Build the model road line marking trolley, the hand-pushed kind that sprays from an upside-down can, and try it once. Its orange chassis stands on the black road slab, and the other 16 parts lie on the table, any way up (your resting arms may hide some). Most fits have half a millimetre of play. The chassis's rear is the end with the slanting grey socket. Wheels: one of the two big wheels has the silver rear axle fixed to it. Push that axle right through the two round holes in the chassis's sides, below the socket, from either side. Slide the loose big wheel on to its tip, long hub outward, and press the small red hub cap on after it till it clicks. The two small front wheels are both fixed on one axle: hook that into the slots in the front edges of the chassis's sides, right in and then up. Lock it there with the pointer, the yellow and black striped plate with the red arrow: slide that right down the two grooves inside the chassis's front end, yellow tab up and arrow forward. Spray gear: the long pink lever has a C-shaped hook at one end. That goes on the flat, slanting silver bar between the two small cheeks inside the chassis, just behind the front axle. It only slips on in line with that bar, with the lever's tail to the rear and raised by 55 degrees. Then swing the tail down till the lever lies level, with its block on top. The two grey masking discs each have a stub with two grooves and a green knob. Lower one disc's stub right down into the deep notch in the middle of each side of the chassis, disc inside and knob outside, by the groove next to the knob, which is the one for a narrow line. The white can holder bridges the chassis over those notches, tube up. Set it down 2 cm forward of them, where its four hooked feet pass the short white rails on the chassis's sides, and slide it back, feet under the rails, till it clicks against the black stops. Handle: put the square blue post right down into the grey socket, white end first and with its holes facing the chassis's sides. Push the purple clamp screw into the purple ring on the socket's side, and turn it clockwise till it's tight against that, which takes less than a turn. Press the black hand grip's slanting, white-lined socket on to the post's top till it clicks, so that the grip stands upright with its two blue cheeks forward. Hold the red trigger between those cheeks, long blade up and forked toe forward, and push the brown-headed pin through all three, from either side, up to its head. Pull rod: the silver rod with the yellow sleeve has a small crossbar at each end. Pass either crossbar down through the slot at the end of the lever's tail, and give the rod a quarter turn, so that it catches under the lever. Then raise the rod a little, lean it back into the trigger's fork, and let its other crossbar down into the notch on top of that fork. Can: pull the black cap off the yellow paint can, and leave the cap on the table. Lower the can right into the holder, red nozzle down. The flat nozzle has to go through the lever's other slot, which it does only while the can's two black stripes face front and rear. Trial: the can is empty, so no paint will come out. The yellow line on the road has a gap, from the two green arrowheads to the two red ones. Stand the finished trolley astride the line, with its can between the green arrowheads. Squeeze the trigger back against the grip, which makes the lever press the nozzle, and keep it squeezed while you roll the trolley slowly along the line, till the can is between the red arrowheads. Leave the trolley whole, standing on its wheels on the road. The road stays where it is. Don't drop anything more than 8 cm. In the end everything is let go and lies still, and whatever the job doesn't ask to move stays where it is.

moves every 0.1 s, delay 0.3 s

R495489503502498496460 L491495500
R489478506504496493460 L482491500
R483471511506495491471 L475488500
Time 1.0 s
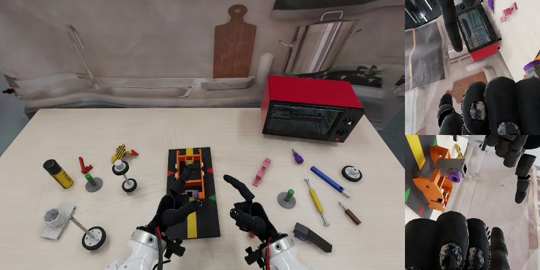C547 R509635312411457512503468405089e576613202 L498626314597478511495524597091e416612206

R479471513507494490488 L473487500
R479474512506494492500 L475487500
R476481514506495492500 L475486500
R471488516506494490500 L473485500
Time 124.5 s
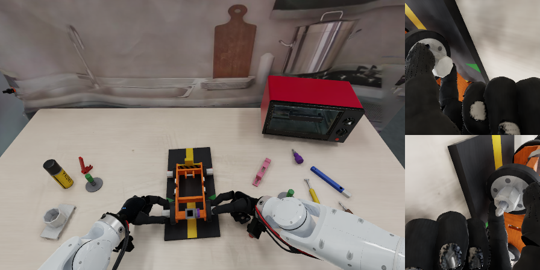C547 R506664322401495490509418443031e600593254 L468664319587548493493526596017e408610212

R518493509506501494500
R520495501510502489500
R519497492513502487500
R517499484512500486500
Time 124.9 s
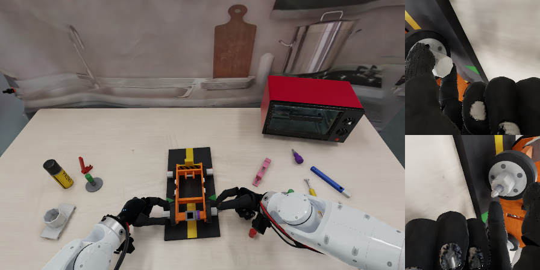C547 R510662325400499491507420441031e602591254 L468665319587548494493525597017e408610212

R517501482512500486500
R517500484513501486500
R517502483512501486500
R516501483511501486500
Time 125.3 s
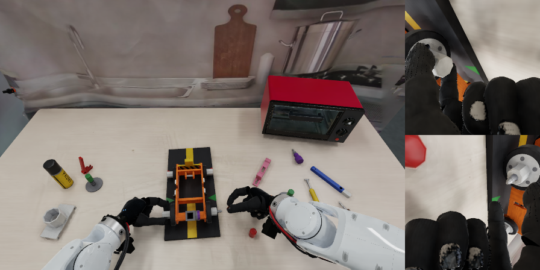C547 R519661322402520495490433427031e608586250 L468665319587548494493525597017e408610212

R517501483511501486500
R517501483512501486500
R517502483512501486500
R517503483512501486500
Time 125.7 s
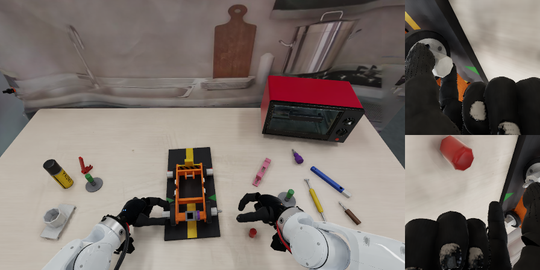C547 R526661317409541502476451416031e611582245 L468665319587548494493525597017e408610212

R516503484511501487500
R510503488506501492500
R508503490505501493500
R510501492507500492500
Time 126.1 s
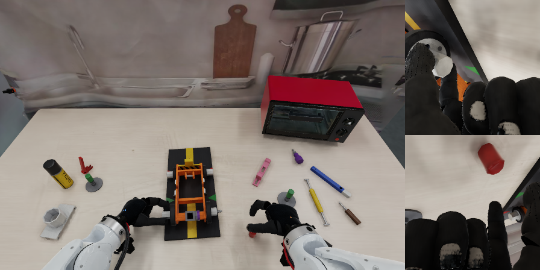C547 R533661311419558513467475409031e613580241 L468665319587549494493525597017e408610212

R509503491505500493500
R508503493504501494500
R505501495503500497500
R502504496503500497500
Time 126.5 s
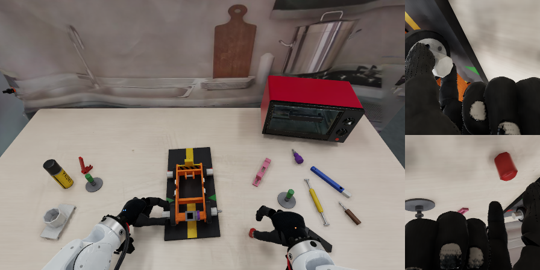C547 R538662308427566520464489407031e613581239 L468665319587549494493525597017e408610212

R502506497504501495500
R501508496503501495500
R501508496503500495500
R501506498502500497500
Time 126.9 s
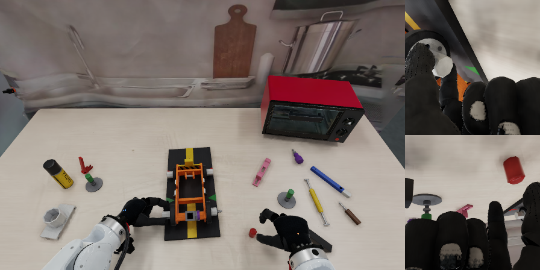C547 R539663306431568524463495407031e613582238 L468665319587549494493525597017e408610212

R501503498e499504495
Re500502495
hold
hold
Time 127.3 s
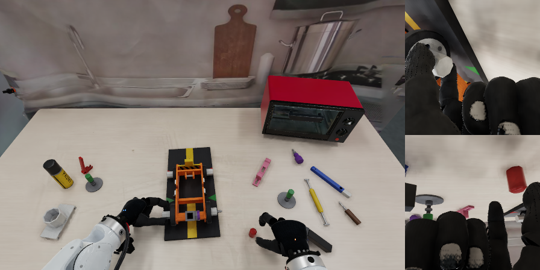C547 R539665305434571527463500407031e612584238 L468665319587549494493525597017e408610212

hold
R496505503
R493509505
R492509505
R496505503
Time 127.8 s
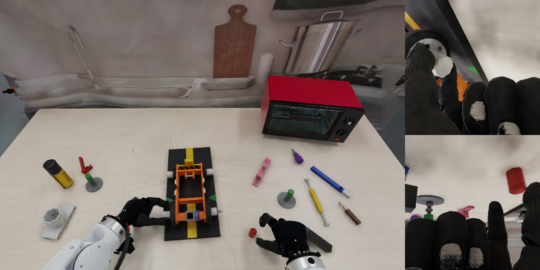C547 R539666305434571527462500407031e611585237 L468665319587549494493525597017e408610212

R496504503
R496505503
R495505503
R496505503
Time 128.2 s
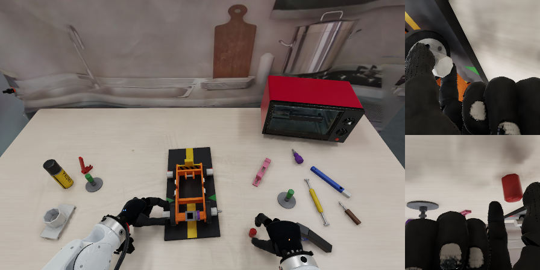C547 R536669306434571527462500407031e609589238 L468665319587549494493525597017e408610212

R495504502
R495505502
R497503502
R500501501500500500467
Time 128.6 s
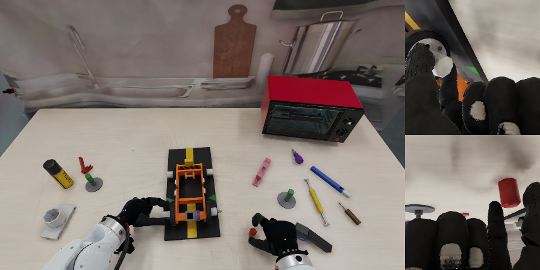C547 R534671307434571527462500407031e608591239 L468665319587549494493525597017e408610212

R500500500500500500467
R500501500500500499489
R500501500500500499489
R500501500500500500489
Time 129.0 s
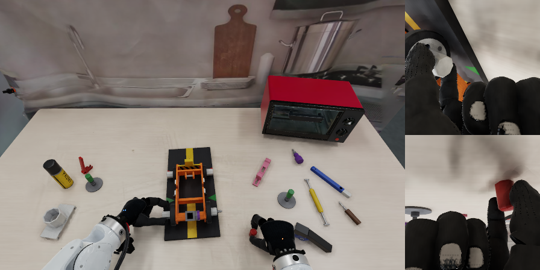C547 R533671308434570527462500407015e607592239 L468665319587549494493525597017e408610212

hold
hold
hold
hold
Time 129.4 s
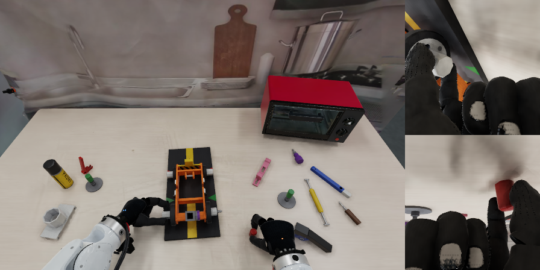C547 R533671308435571527462500407015e607592239 L468665319587549494493525597017e408610212

R500492499499501502490
R500483499497502503490
R499483503494506508490
R496488507492508513490
R495493508492509515490
R496494508491509514490
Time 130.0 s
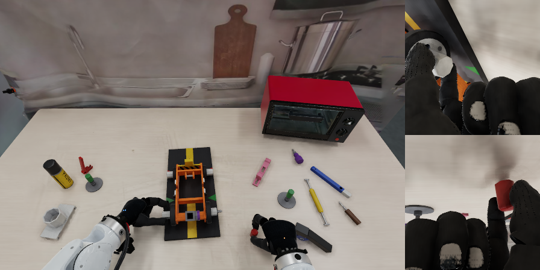C547 R534669307433569526459495409015e608590239 L468665319587549494493525597017e408610212

R495495508491509514490
R494494509492509514490
R495495508491509514490
R494495508491509515490
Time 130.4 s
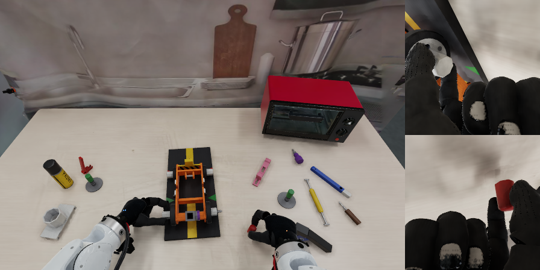C547 R532667310422557527450471418015e609590238 L468665319587549494493525597017e408610212

R495494509492509514490
R495495509492509514490
R495495509491509514490
R495496509491509514490
